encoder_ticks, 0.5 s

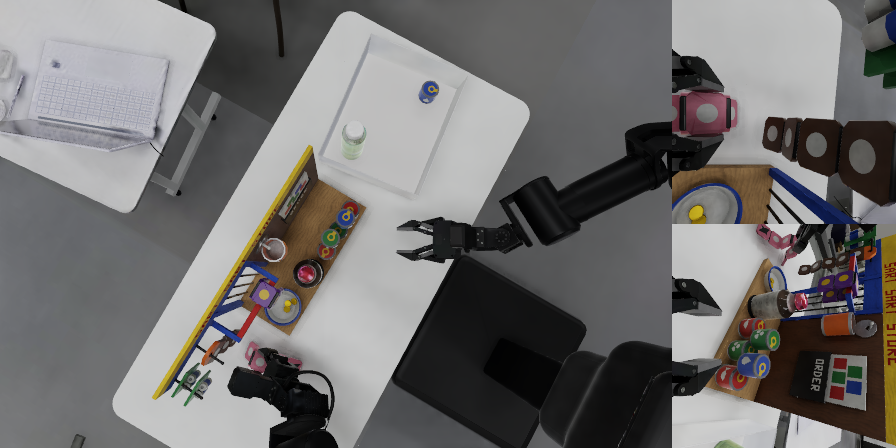R joints -9 -58 51 -125 -54 13 -28, 416 -120 148, 78 41 -47, 46 -89 -1, 44. L joints -38 45 -48 -85 93 39 49, 566 280 90, 56 8 -83, 13 -99 0, 43. Camera 523 4 1151, 4 -8 -100, -88 -48 0
1944,1384,2631,628,1432,2201,1727,44,1620,2555,1504,1087,3111,2492,2605,43

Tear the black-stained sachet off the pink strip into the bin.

1880,1514,2720,811,1608,2107,1981,43,1625,2617,1556,884,3166,2569,2643,24
